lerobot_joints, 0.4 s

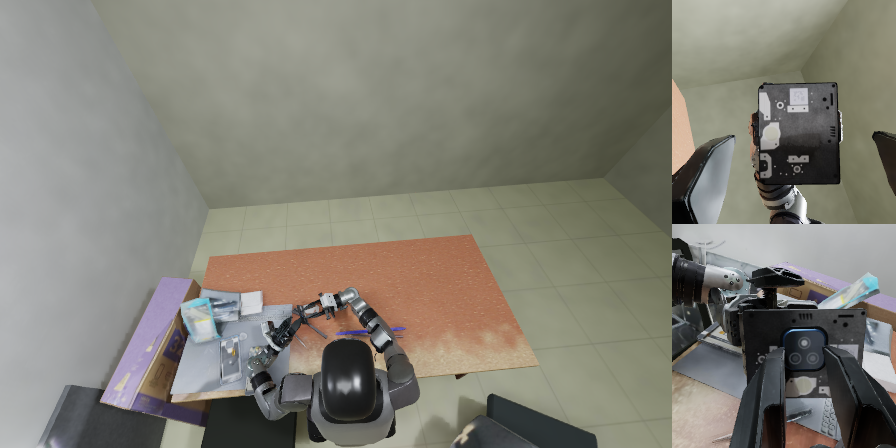R joints -63 -1 33 50 23 -15 72, 258 147 183, -33 94 -11, 91 34 21, 21. L joints -2 28 31 17 -86 73 -56, 241 186 165, 67 -62 42, -33 27 91, 78. Camera -121 11 1121, 65 2 -76, 0 -100 -3
{"right_j1.pos": -63.4, "right_j2.pos": -1.1, "right_j3.pos": 33.1, "right_j4.pos": 49.9, "right_j5.pos": 23.3, "right_j6.pos": -15.4, "right_j7.pos": 71.7, "right_grip.pos": 26, "left_j1.pos": -2.4, "left_j2.pos": 28.3, "left_j3.pos": 31.4, "left_j4.pos": 17.5, "left_j5.pos": -86.1, "left_j6.pos": 73.3, "left_j7.pos": -55.7, "left_grip.pos": 96}

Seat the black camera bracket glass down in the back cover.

{"right_j1.pos": -63.5, "right_j2.pos": -1.0, "right_j3.pos": 33.1, "right_j4.pos": 49.7, "right_j5.pos": 23.4, "right_j6.pos": -15.2, "right_j7.pos": 71.7, "right_grip.pos": 18, "left_j1.pos": -2.7, "left_j2.pos": 28.4, "left_j3.pos": 31.0, "left_j4.pos": 17.7, "left_j5.pos": -86.1, "left_j6.pos": 73.5, "left_j7.pos": -55.9, "left_grip.pos": 94}
